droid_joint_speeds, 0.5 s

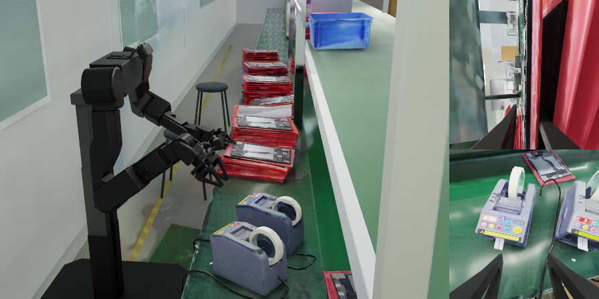R joints -3 8 -3 -124 0 -12 77, 399 -289 208, 75 -19 -63, -24 -97 1, 52. L joints -14 -48 -18 94 -47 15 2, 387 327 110, 93 -32 -15, -14 3 -99, 21. Camera 544 -1771 857, -9 94 -34, 100 9 0

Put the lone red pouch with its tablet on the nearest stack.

[-0.45, -0.10, 0.04, 0.40, 0.25, -0.11, 0.16, 0.48, -0.04, -0.04, 0.01, 0.03, 0.05, -0.02, 0.02, 0.76]
